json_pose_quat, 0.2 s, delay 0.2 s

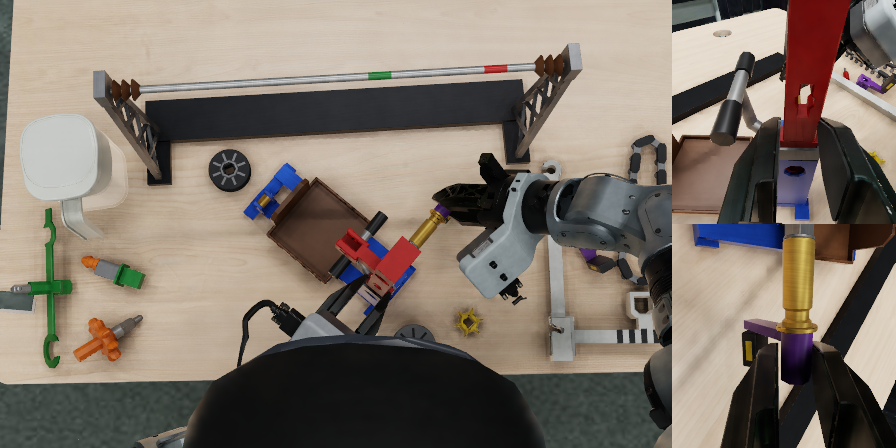R 272 -91 74, 19 66 -73, 49 58 65, 15. L 174 -12 126, 75 -61 -26, -63 -78 0, 20. Camera 109 20 821, 18 0 -98, 2 -100 0
{"right": {"position": [0.272, -0.091, 0.074], "rotation": [0.009, -0.273, -0.888, -0.368], "gripper": 0.015}, "left": {"position": [0.174, -0.012, 0.126], "rotation": [0.205, 0.747, -0.265, 0.574], "gripper": 0.020}}

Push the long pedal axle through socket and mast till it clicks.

{"right": {"position": [0.266, -0.086, 0.074], "rotation": [0.016, -0.272, -0.888, -0.371], "gripper": 0.000}, "left": {"gripper": 0.000}}
